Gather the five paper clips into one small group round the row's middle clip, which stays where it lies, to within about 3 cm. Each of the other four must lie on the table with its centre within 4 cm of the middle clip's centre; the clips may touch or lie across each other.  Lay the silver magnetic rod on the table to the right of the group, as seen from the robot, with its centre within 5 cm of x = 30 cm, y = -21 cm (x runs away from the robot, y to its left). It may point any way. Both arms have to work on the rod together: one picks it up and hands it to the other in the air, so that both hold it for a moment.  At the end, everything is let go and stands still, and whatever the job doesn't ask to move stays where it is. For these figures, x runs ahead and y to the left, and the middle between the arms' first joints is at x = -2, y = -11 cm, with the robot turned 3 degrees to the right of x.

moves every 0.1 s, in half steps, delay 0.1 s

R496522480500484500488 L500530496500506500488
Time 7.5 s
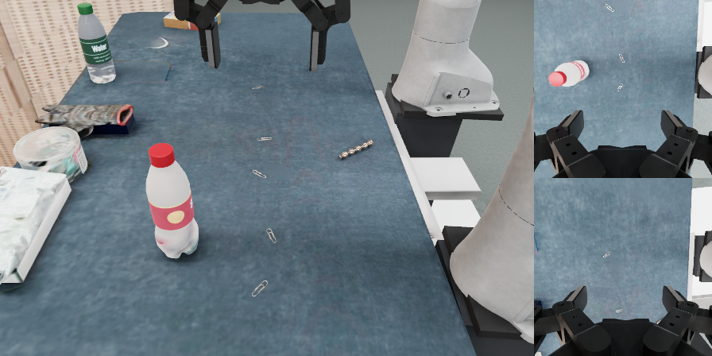C540 R507546467502600501600498492085e623460456 L498546340503600498599497489085e615460331

R494544460500466500488 L498560490500510500488
R491578432500444500480 L498592484500518500480
R489608412500428498488 L500616478500524500488
R489626400500420498478 L500626476500528500478
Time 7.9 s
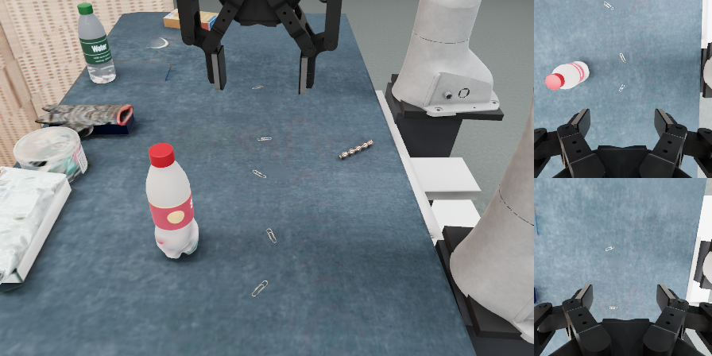C540 R506551462500600501600500509068e622459459 L498552339502600498599498485066e613459331

R489632398500416496487 L502628478500530500488
R489632398498414496477 L502626480500532500477
R487632400498414496484 L500624482500532500486
R487632402498414496479 L500624482502532500477
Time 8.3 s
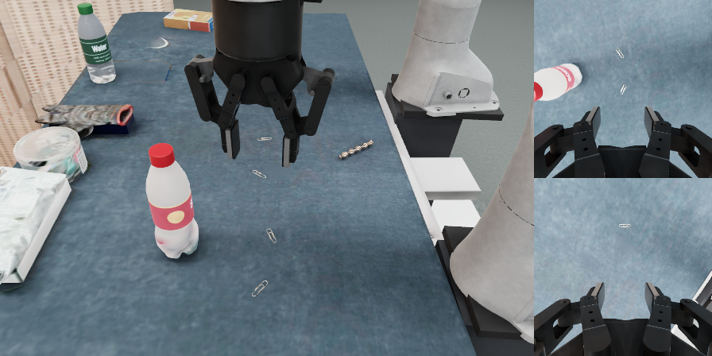C540 R504568447499600501587500549042e611455462 L497570336501600498596498472045e605456331

R487634402498414496488 L500624484502532500485
R487636404500414496484 L500626486500532498484
R487640404500412496493 L500626486500532498490
R487644408500412496495 L500628488500532498500
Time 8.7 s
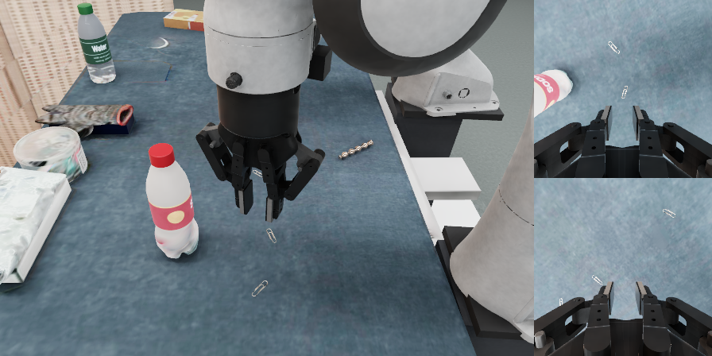C540 R502583434498600501562500578026e595452461 L497584334500600499592500461024e593453331

R485646412500414494500 L500628486500532498500
R483632428500414494500 L502622488500532498500
R480618442500414494500 L502612490500532498500
R482590462500428496500 L502588494500526498500
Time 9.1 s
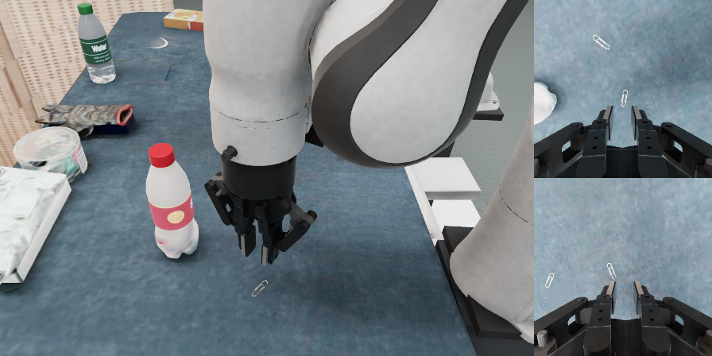C540 R501601422499600500523500597021e573453452 L497601332499600499585500447021e573452331

R486568476500442498500 L500566496498520498500
R488542486500462498500 L496540498498514498500
R492526492500478500500 L494522498500508500500
R492514496500488500500 L494512498
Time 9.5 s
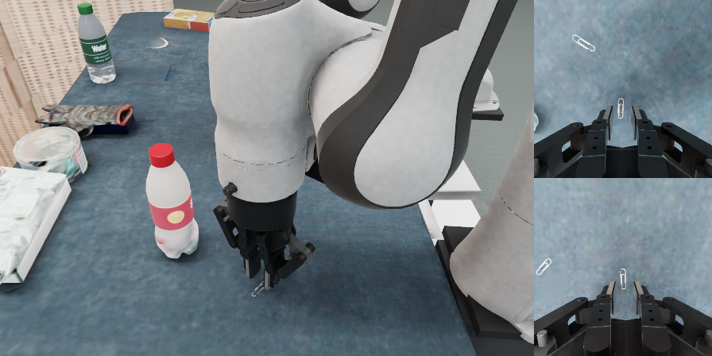C540 R500612417500600500491500600021e560458447 L498612331500600499579499438021e558455334

R494510498500492500500 L496508500
R496510498 L498506502
R496510498 L498506502
R498510500 L498506502
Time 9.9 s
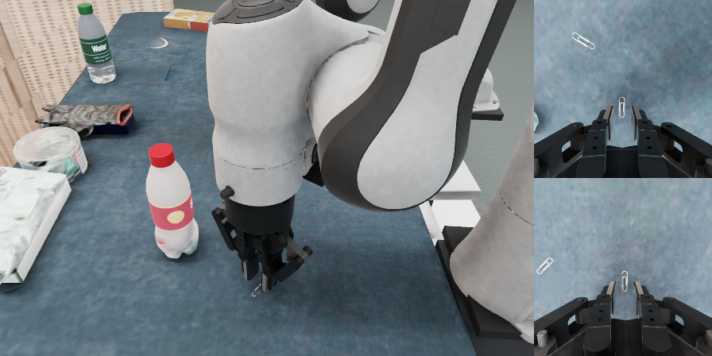C540 R499612417500600500487500599021e559458446 L497612331500600500578500438021e557455334

R498510500 L500506500
R498506500
hold
hold
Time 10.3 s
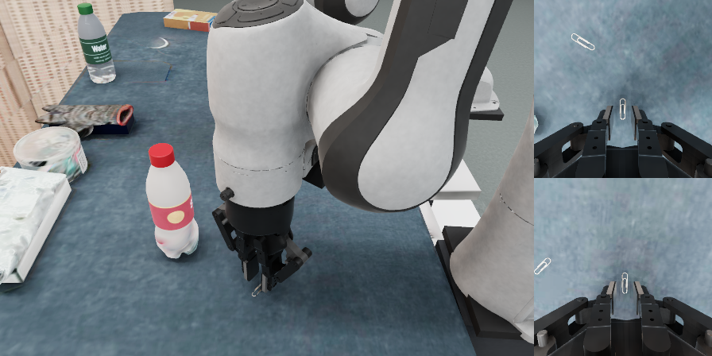C540 R499613417500600500486500599021e558459446 L497613331500600500578500437021e556455334

hold
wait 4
R500504502 L500504500
R500510502 L500510500
R498516502 L500516500
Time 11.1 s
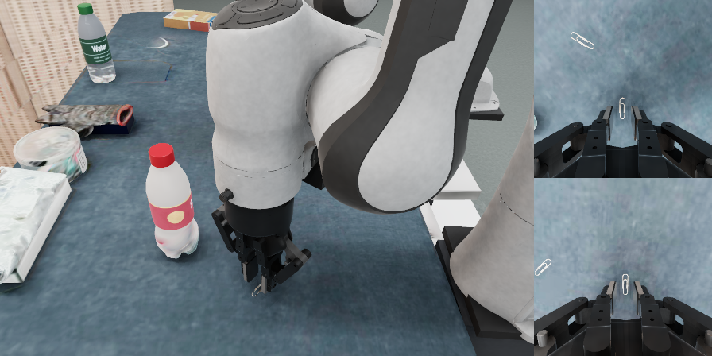C540 R499613417500600500486500599021e558459446 L497613331500600500578500437021e555456334

R500516502 L500518500
R500518502500498500500 L500518502
R498518502 L500518504498498498500
R498514502 L498512504
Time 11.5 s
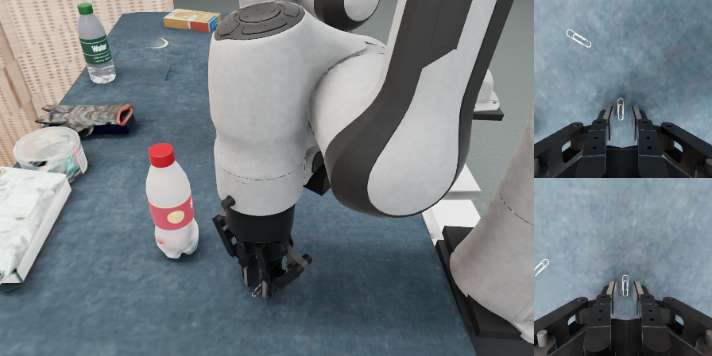C540 R499615417500600500486500599021e556459445 L497615330500600500578500437021e553456335

R498510502 L498508504
R496506502 L498506504
R496504502 L498504504
R496504502 L498504504
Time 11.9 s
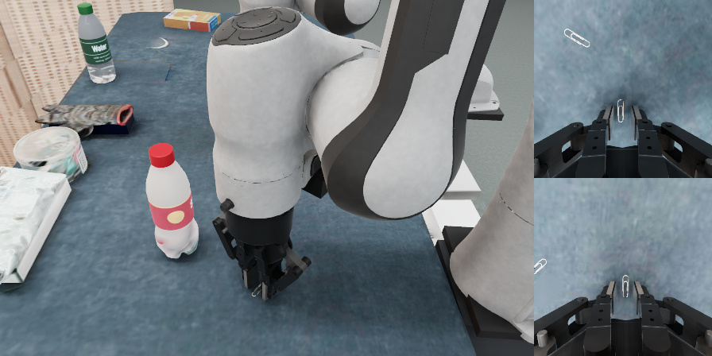C540 R499616417500600500485500599021e555460445 L497616330500600499578499437021e551457335

R496504502 L498502504
R498504502 L500502504
L500502504
hold
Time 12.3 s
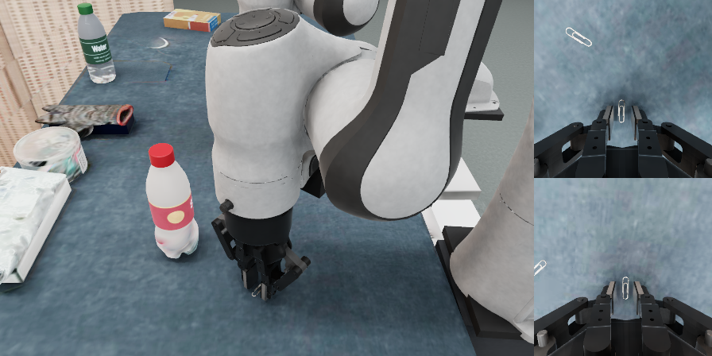C540 R499616417500600500485500599021e555460445 L497616330500600499579499438021e551457336

hold
hold
hold
hold
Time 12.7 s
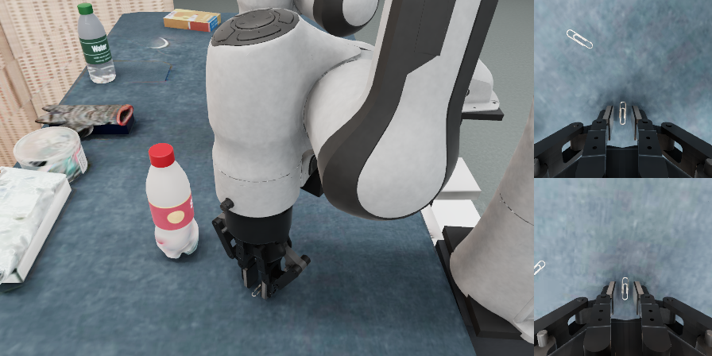C540 R499617417500600500485500599021e554461445 L497616331500600499579499438021e551457336

hold
hold
hold
R500498498500498500479 L500498498500500500479
R500498498500498500479 L500498498500500500479
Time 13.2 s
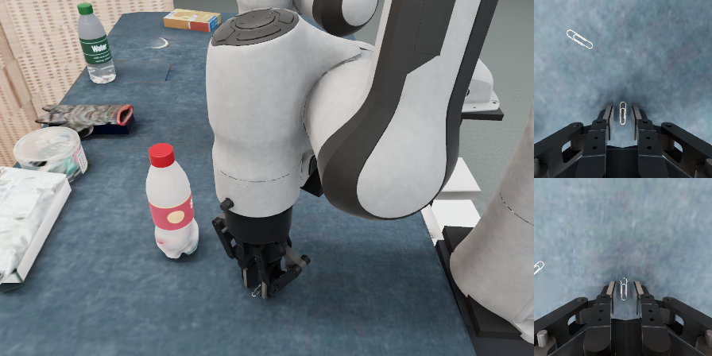C540 R498617417500600500485500599019e554461445 L497616331500600499578499438019e551457336

R502498498500498500482 L500498498500500500482
R502498498500500500491 L502498498502500500492
R502490498500500500494 L502488498502500500494
R502480498500500500494 L502480498502500500494
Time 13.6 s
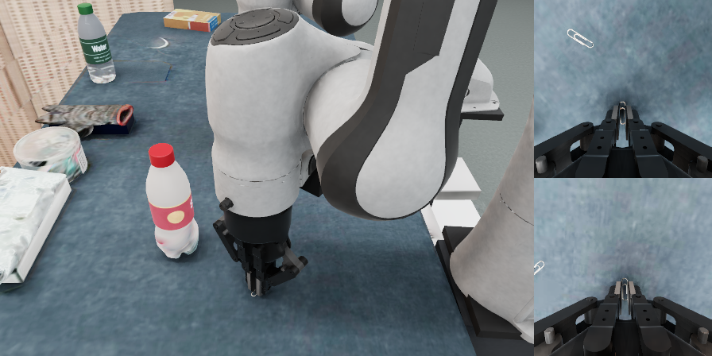C540 R498617417500600500484500599007e555460445 L497616331500600499579499438006e551457336

R502458490500500500494 L502456508500500500494
R502436484 L502434516
R504440484 L506440518
R508452488 L510452518
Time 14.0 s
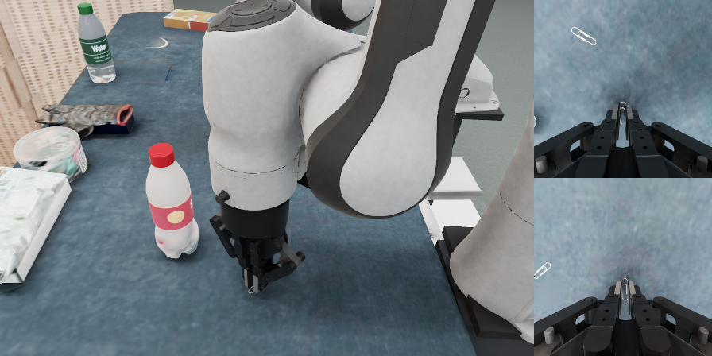C540 R497613416499600500484500599007e557459446 L496613331500600498578499438006e554456334

R512470494 L514470514
R516486498 L520484512
R518492498500504494494 L520490510
R518494498500504494494 L520490510
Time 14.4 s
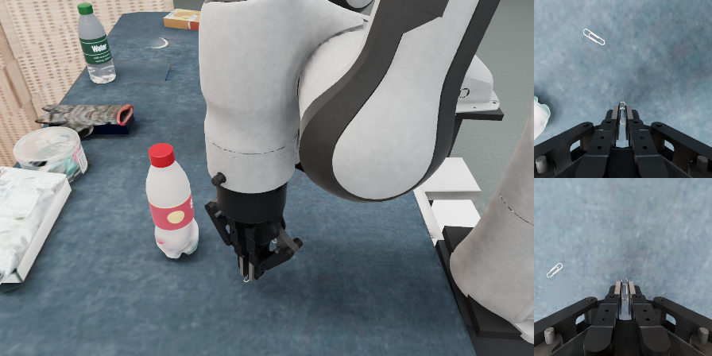C540 R496609415498600500483500599007e561458447 L495609331499600498579500438006e560454333

R514492498 L514490510
R508492500 L508490508
R504494502 L504494504
R502496504
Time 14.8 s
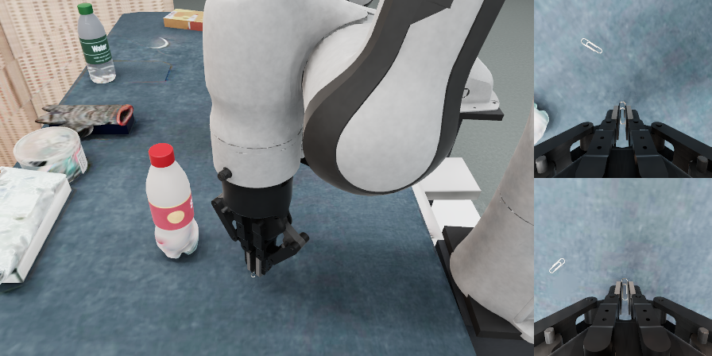C540 R498609414501600500485500599007e561457447 L497608333500600499579499438006e562454333

R502500506
R502502504
R502502504
hold
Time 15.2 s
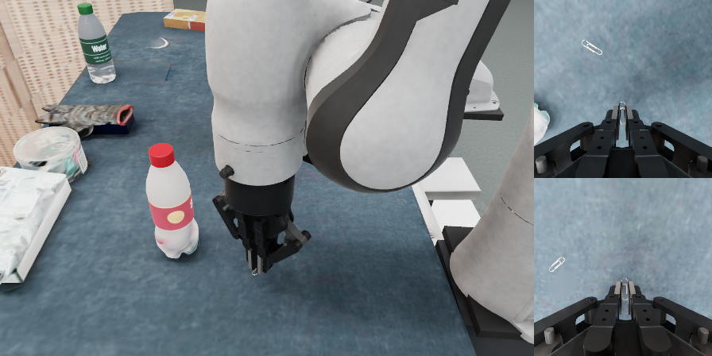C540 R498608415501600500485500599007e562457447 L497608333500600499579499438006e563453333

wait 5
R494498476 L502502502500502500494
R490496454 L506500506500504500494
R485496432500504502494 L508500510500508500494
R481498418500508500494 L510498514500510500494
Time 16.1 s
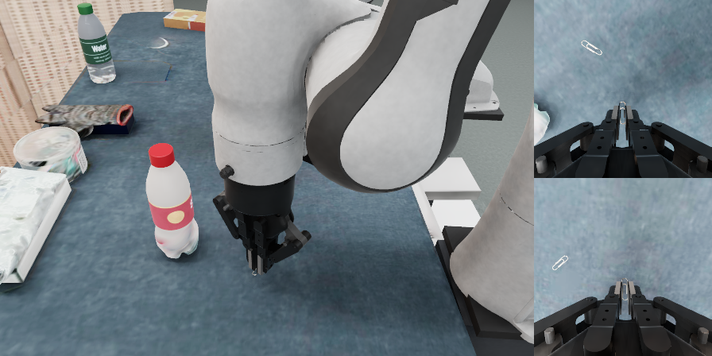C540 R499608413500600499483501599007e562457447 L497608333500600499578499438006e563453333

R481508412502510500494 L512498516500512500494
R479522412502510498494 L512496518502512500494
R481540426504510496494 L512494518502512502494
R480554438504508496494 L512492518502512502494
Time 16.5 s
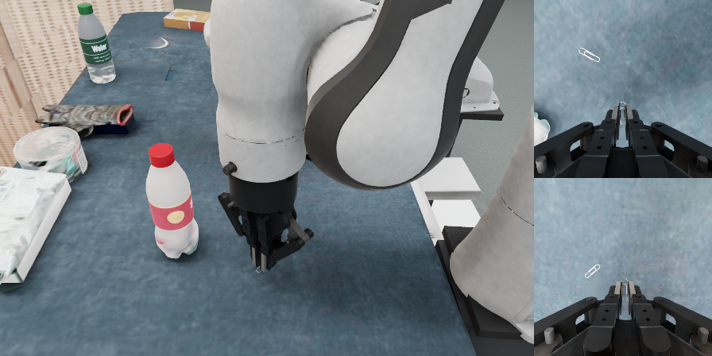C540 R497606401499600498486502599007e561458444 L499608335501600499576498435006e563453333

R482556458506508496494 L512490520502514502494
R482552472504506498494 L510488520502514502494
R482542482504506500494 L510488520502514502494
R482532488502506502494 L510488520502514502494
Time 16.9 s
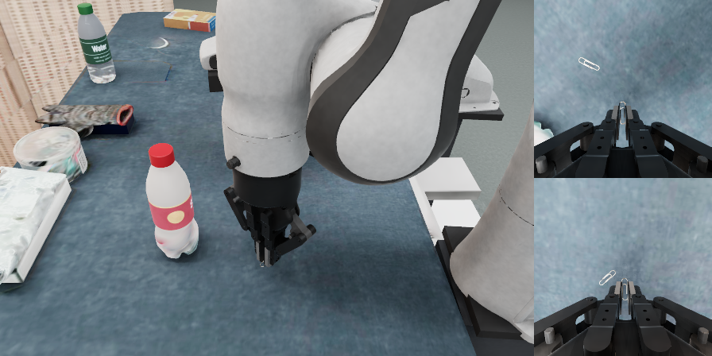C540 R497611396501600499488501599007e556461440 L500608336501600499573498432006e564453333

R482524490502504502515 L516486544502514502494
R482520492502504502515 L521484568502514502494
R482494510500504502514 L521484598502514502494
R482470528498506502506 L517484616502512502494
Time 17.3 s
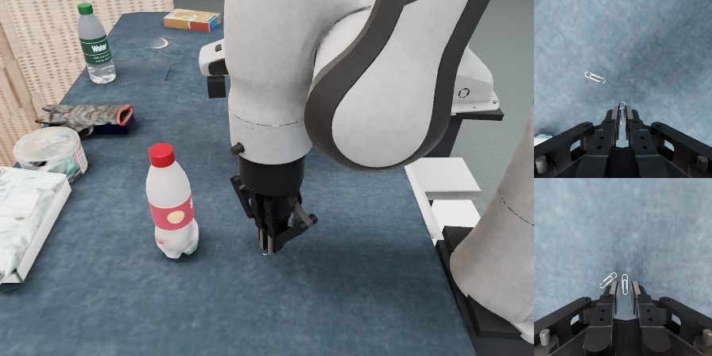C540 R497613396501600499489501599019e555462440 L501608343501600499568499427006e566453334

R483444566496508502500 L509488626502508502494
R491422602492506500500 L501492628502506500494
R503412630492506500500 L487498626502506500494
R511410644492506500500 L477504624500506498494
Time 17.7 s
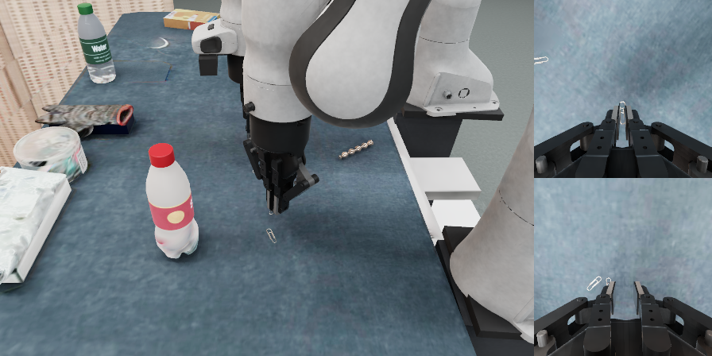C540 R493607404501600495492505600021e559459445 L503606360499600499563500423006e567453338

R517414646490504500507 L471520622500506498494
R519418644490504500507 L467534620500506496494
R517424644490504500509 L469544598500506496494
R515426644490504500500 L473552578500506496494
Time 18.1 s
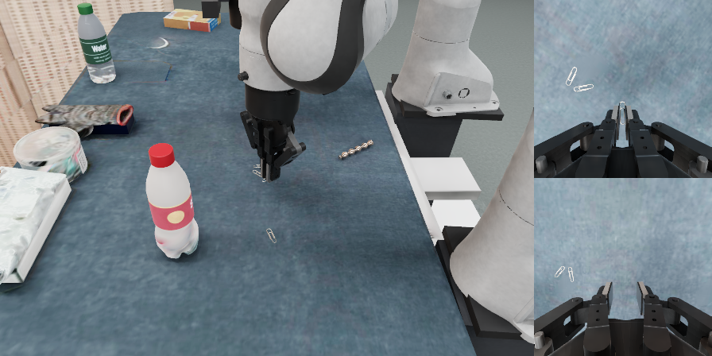C540 R493595426501600490495510599029e575453454 L500607377498600499559500420006e562454344

R513430642488504500507 L478548552
R513432642488506500500 L482544534
R511444620486506500509 L484532524502502500494
R511454598488506500505 L486524518
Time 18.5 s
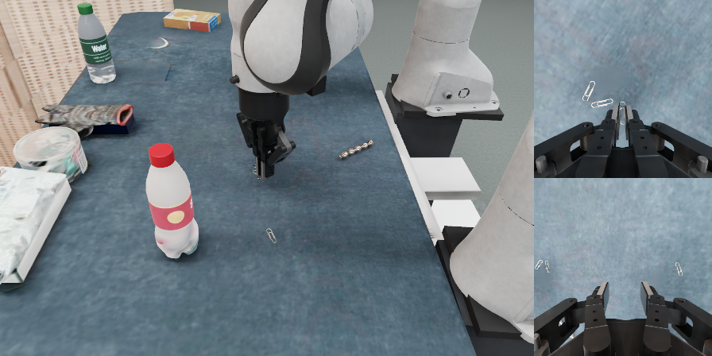C540 R494586446500599486497514599037e587452459 L499612384501600498557498418006e554457349

R510470564490504498500 L488516516502502504515
R508480540492502498500 L488512514504502504515
R504490520 L508488522504500504514
R502496508 L528466528504500504505
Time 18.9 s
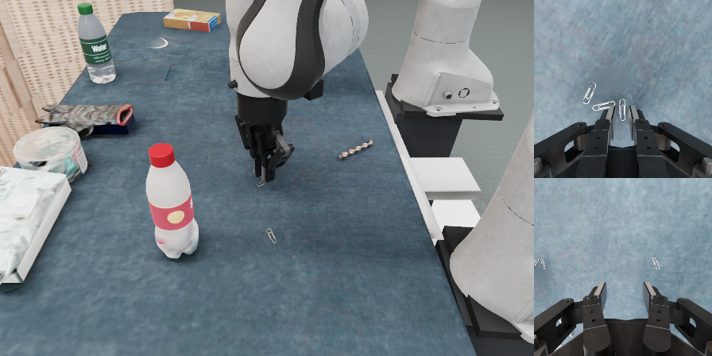C540 R495580459499598480500520598042e594452462 L498614385501600498557497418016e552458351

R500498504 L566456543
L600448551
L626456551
L638464551
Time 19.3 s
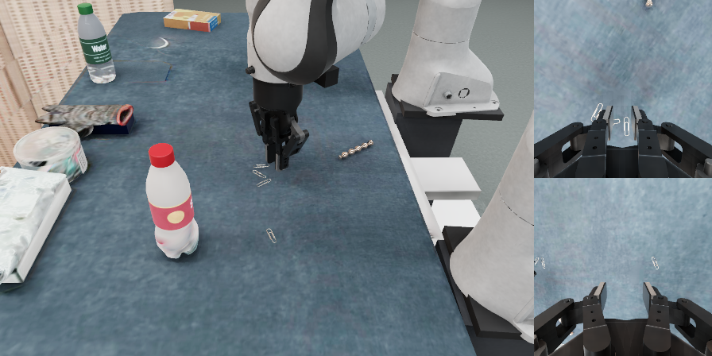C540 R495579459499598480500520598042e594452462 L504611390500600499556499417021e556457350

L640480547502496500508
R496498502 L638492545500496500508
R494498498 L614506537502496502509
R494498498 L592516531
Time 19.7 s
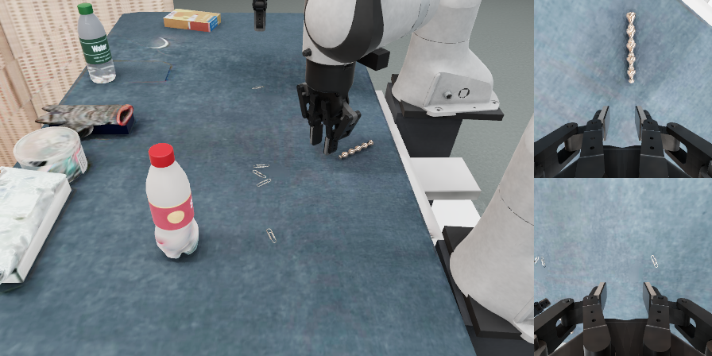C540 R496579460500598479501521598042e594452463 L524608399501600498556498417029e567454349

R496500498 L556520520504496502500
L532524512
L512520508
R500504502 L504516508
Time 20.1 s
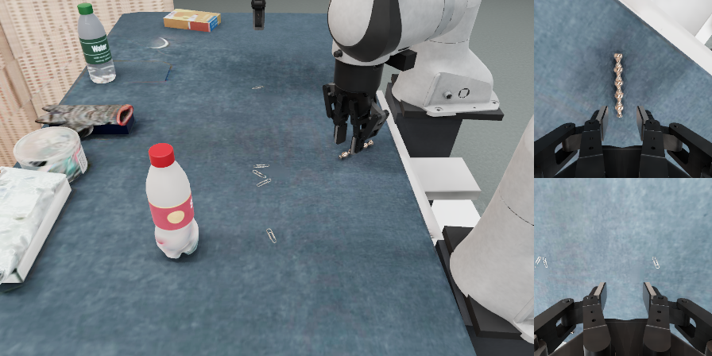C540 R495579459500598479500521598042e594452463 L536611402501600497556497417033e569454351

R500504502 L502510508
R500504502 L500506508
L498504508
L498504508
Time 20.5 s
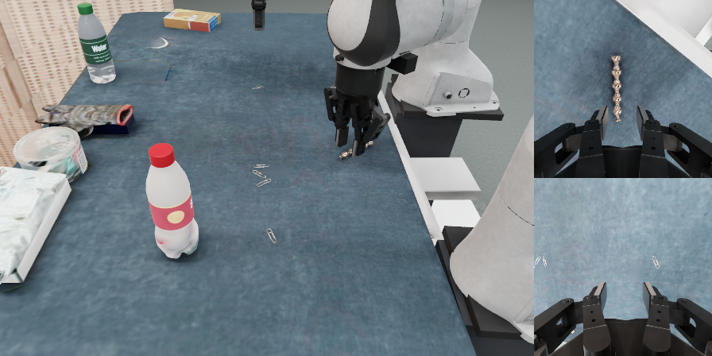C540 R496579459500598479500521598042e594452463 L537612402501600497556497418033e568455352

L500504506
L500504502
hold
hold
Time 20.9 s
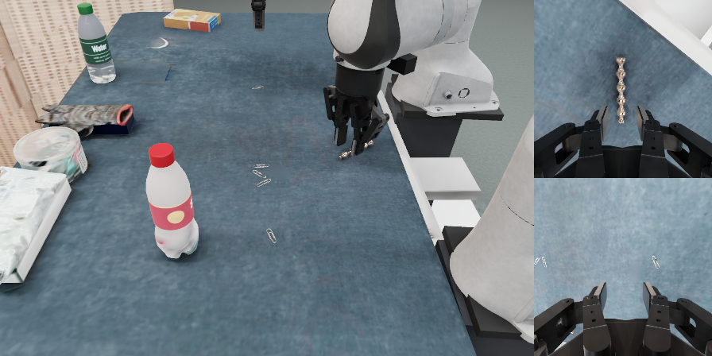C540 R495579460500598479500521598042e594452463 L536612403500600499557499418033e567455353

hold
hold
hold
hold
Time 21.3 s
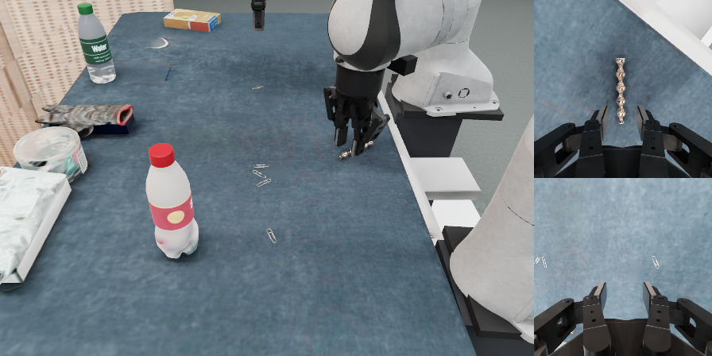C540 R495579460500598479500521598042e594452463 L536613403500600499557499418033e567455353

hold
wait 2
L500506500
L498514502
L498518502
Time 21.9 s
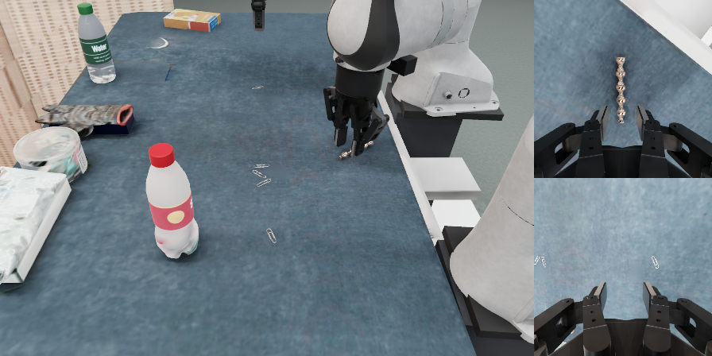C540 R495579460500598479500521598042e594452463 L536613403500600499557499418033e567455353

L498522502
R498498494 L496520500
R498498490498500500500 L494518502
R498496484494500500500 L494512504
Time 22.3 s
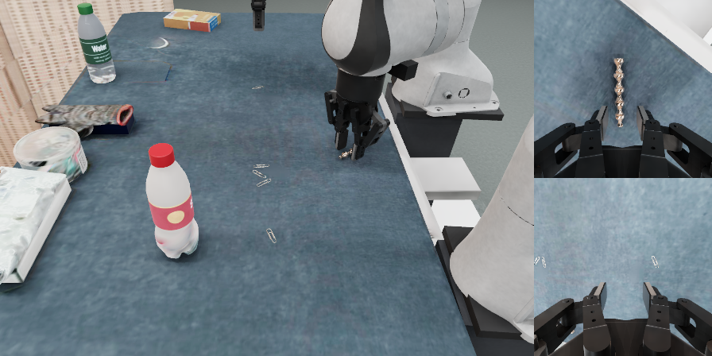C540 R495579460500598479501521598042e594452463 L537614403500600500556500417033e564456354

R498496480492500500500 L494510506
R496496476488500500500 L494506508500498500467
R496494474486500500500 L494506508500498500467
R498494472486498500500 L494504508500498500471
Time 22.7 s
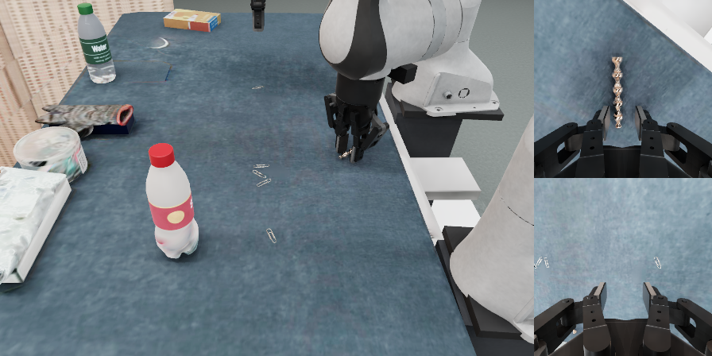C540 R495579459500598478501522598042e594452463 L537616402500600500557500418029e563456355

R498494472486498500500 L496504508500498500481
R498492464484496500500 L498504508500500500489
R498490456484496500500 L500504506500500500490
R496488448484494500500 L500496504500500500490
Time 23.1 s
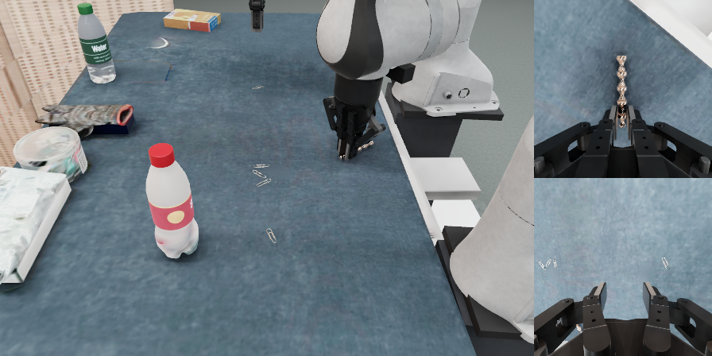C540 R495578455499596474503526596042e594452464 L536616403499600500557500418011e563456355

R496486446484494500500 L502488502
R496486444484494500500 L498470500498484498490
R496486444484496500500 L496454498498468498490
R496486444484496500500 L488440494498452500490
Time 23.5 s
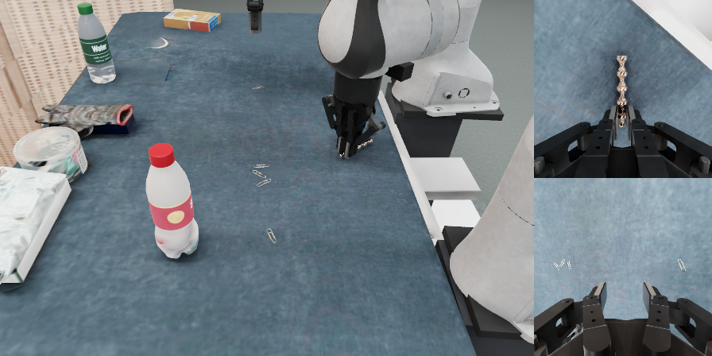C540 R494577449499595469502531595042e593452464 L536615404500600500562500421010e563456355

R496488444484496500500 L482430488498438502490
R498488444484494500500 L478426484498428502490
R498488442484494500500 L476426480496422500490
R496488442484494500500 L472428478496420500490
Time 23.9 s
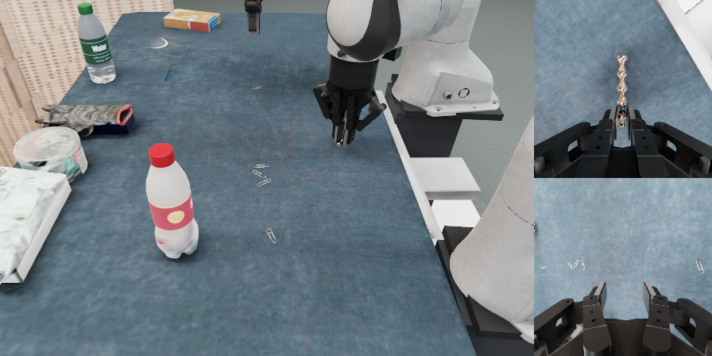C540 R493576442499593464503536593042e593452464 L533609405500600501582500443010e570454351

R496488442484494502500 L470432478498418500490
R496490442484494502500 L470434478498418500490
R496492442486496500500 L470438478498418500490
R494492444486496500500 L470440478498418500490
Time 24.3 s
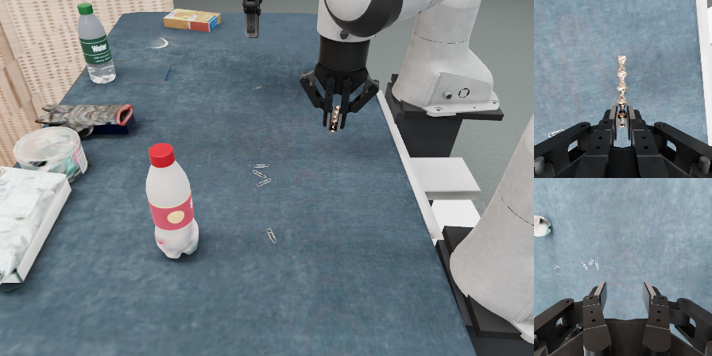C540 R493574435499591459502541591042e593452464 L528601404500600501598500481010e576453345

R494492442486496500500 L468440478498418498490
R494494442486494502500 L468442478498418498490
R494494440486494502500 L466444478496418498490
R494496442486494502500 L466446478496418498490
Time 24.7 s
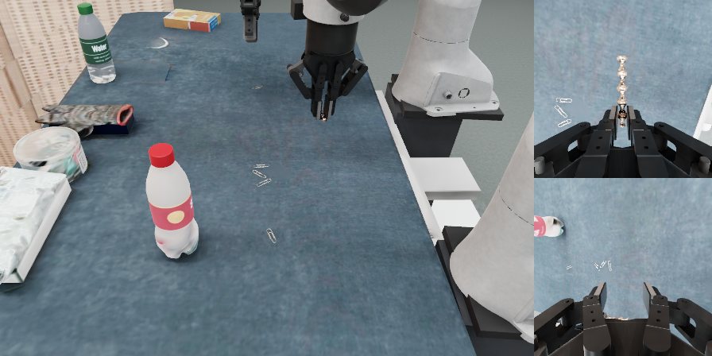C540 R492573429499590456503544590042e592452464 L523595403500600501598500517010e580452342

R492496442486496502500 L466448480498418498490
R492498442486496502500 L466448480502418492490
R492498442486496502500 L468450480508418486490
R492500442488496504500 L468450482522420474490
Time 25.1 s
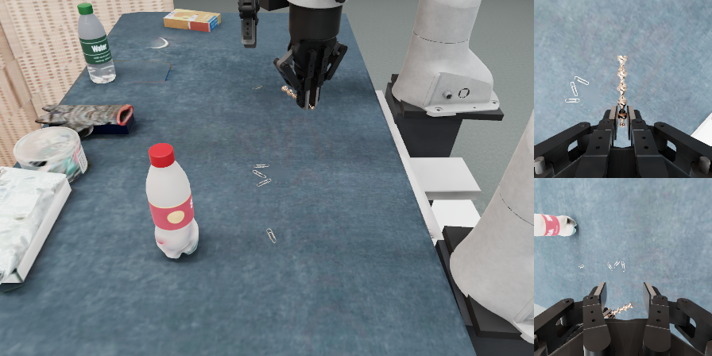C540 R492573422500587451503549587042e590452464 L516589402500600501583499556010e583452341

R490500444488496504500 L468450484534420466490
R490502444488496504500 L466452484548420462490
R488504444488496504500 L466452486560424464490
R488508444488496504500 L466450492566426473490
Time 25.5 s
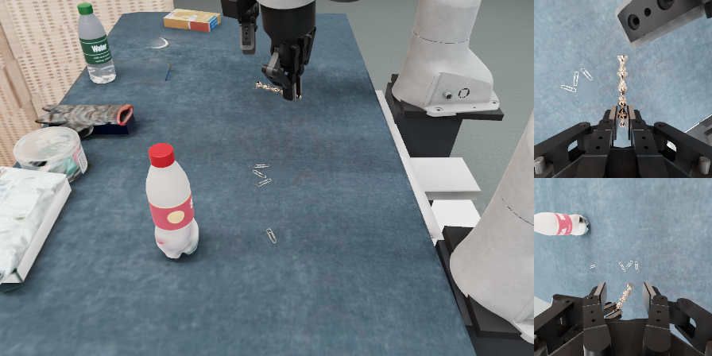C540 R492572415501584447503553584042e587452463 L510584401510598518550479584010e582452339

R488512446488498506500 L468448496568428481490
R488516446490498506500 L482452500556442488490
R490518448490498506500 L494458502544456496490
R490520454492498506500 L508466506530476500490
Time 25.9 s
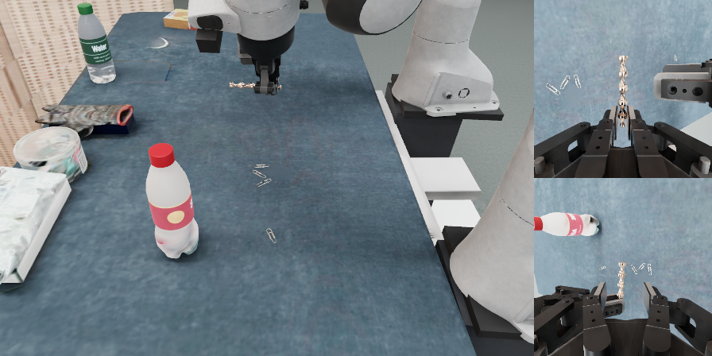C540 R491574407501581442503558581042e584452461 L500580399506585553507447584010e580452335

R490520460492498506500 L514472506518490504490
R490516470494498504500 L516476506512498506490
R490514476494498504500 L514478504508500506490
R490508482496498506500 L514480504508502506490
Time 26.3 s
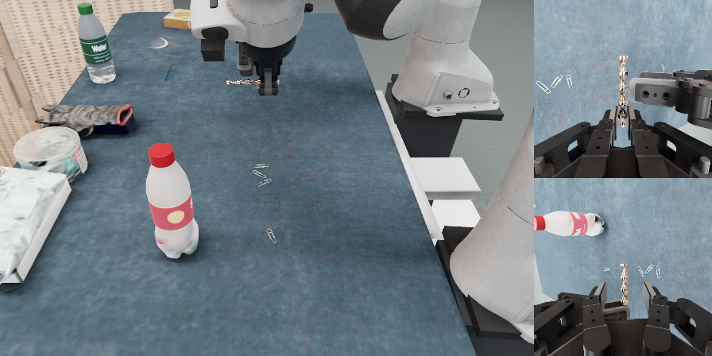C540 R491576403501580440503560580042e580452459 L500578399503581559499441581010e582452333

R492504486496498506500 L514482502508502506490
R494502488498498506500 L514484502506502506490
R494500488498498506500 L512488500504502504490
R494500488498498506500 L508492500
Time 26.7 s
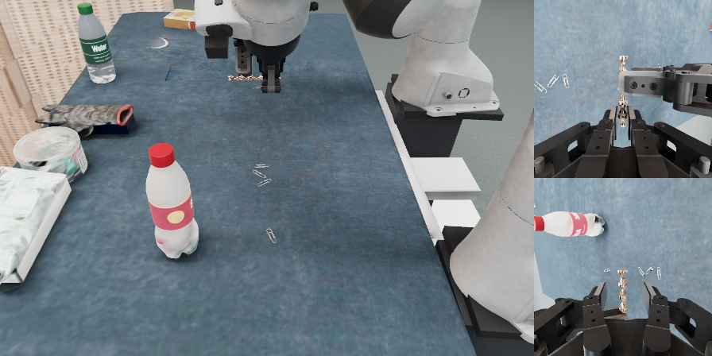C540 R491577402501580439503561580042e579452458 L501577400501579561500439579010e584452332

R494500488498498506500 L504496500
R496500492
R498502496
L498504504
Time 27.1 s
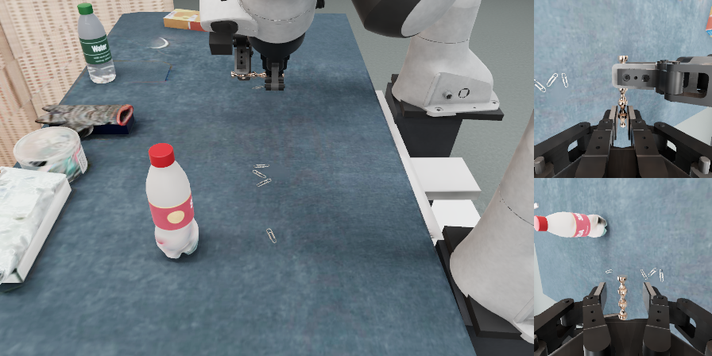C540 R490577401500579439501561579042e579452458 L502576399500579562501438579010e586452331

L498504504
L498504504
L498504504
L498504502
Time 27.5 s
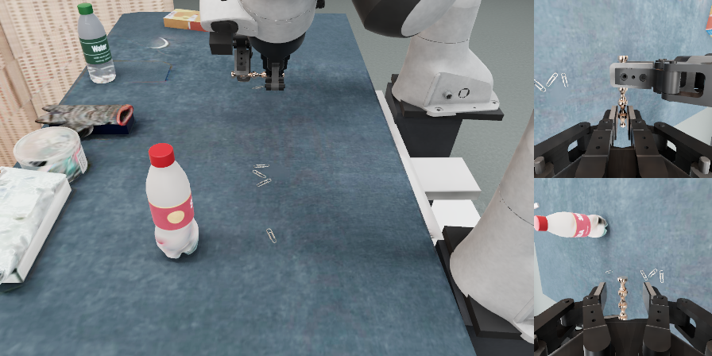C540 R490577401500579439500561579042e579452457 L502576399501579562502438579010e586452331

L498504502
L496502502
L496500502
L494500502
R500498500500500500460 L494498502
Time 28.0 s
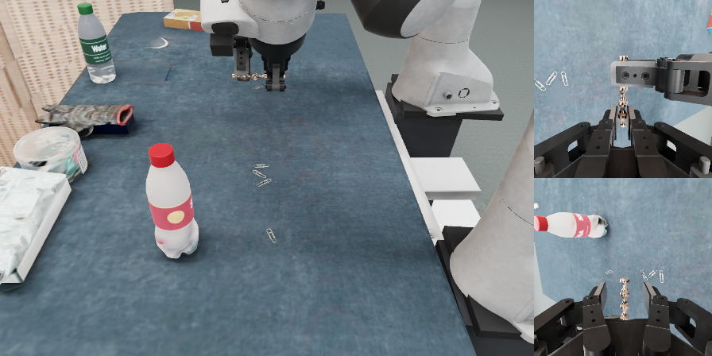C540 R490577401500579439500561579042e579452457 L502576400501579562501438579010e586452331

R500498500500500500460
R500498498500500500461
R500500500500500500470
R500500500500500500480
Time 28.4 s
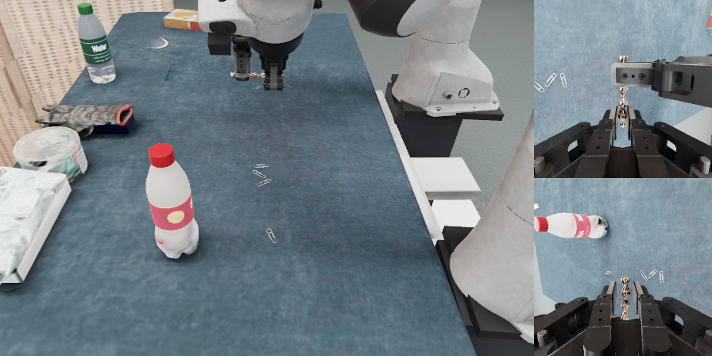C540 R490577401499579439500561579016e579452457 L502576400501579562501438579010e585452331

R502500500500500500488
R502500500500500500489
R502500500500500500489
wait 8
L500500498500500500524
L500500498500500500524
